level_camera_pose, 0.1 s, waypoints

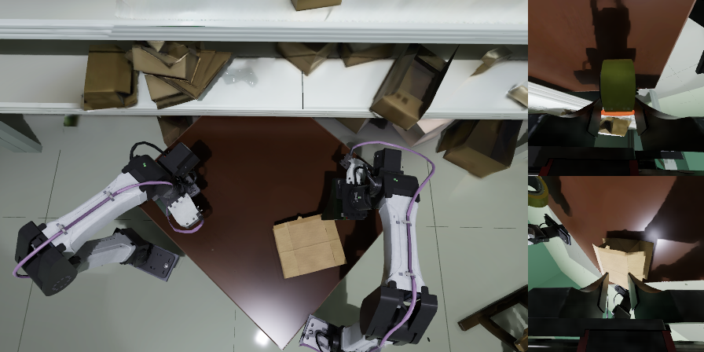R 171 893 166, -55 83 11, 84 54 9, 38. L -265 927 265, -2 99 12, -78 6 -62, 58. Camera 1039, 0 96 29, 100 0 0
R543723291445583511584554509038 L434732316498599512422506438058

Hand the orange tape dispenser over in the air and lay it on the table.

R550726285449586504585551511037 L432737313496600504422499438017
